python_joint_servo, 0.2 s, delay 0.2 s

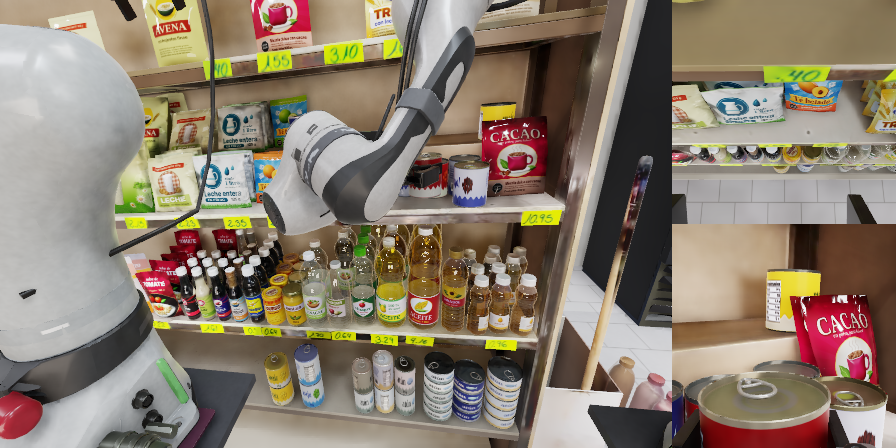R joints 7 50 57 -126 -103 52 153, 459 -63 90, 74 -67 0, -67 -74 3, 67. L joints 4 -64 5 -147 1 110 7, 325 362 388, 46 -1 -89, 0 -100 1, 88. Camera -195 -13 242, 90 21 -38, 18 -98 -10
right.servo_j([0.115, 0.881, 1.001, -2.191, -1.795, 0.904, 2.673])
right.gripper.move(0.067)
left.servo_j([0.074, -1.114, 0.088, -2.565, 0.014, 1.923, 0.116])
left.gripper.move(0.088)

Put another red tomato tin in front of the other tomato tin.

right.servo_j([0.082, 0.908, 0.985, -2.242, -1.856, 0.906, 2.726])
right.gripper.move(0.027)
